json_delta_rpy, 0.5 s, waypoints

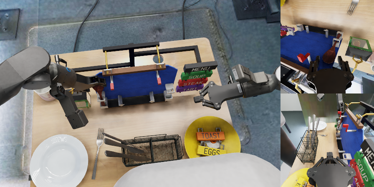R 316 -166 217, -1 95 -32, 100 1 1, 0. L 409 150 207, 18 -37 -91, -2 92 -38, 57. Camera 96 43 912, 36 -5 -93, -13 -99 0

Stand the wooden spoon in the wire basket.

{"right": {"position": {"x": -0.1, "y": 0.2, "z": 0.2}, "rotation": {"roll": 0.1, "pitch": -0.1, "yaw": 0.1}}, "left": {"position": {"x": 2.7, "y": -6.7, "z": -18.9}, "rotation": {"roll": 0.1, "pitch": -0.4, "yaw": 0.0}, "grip": 0.80}}
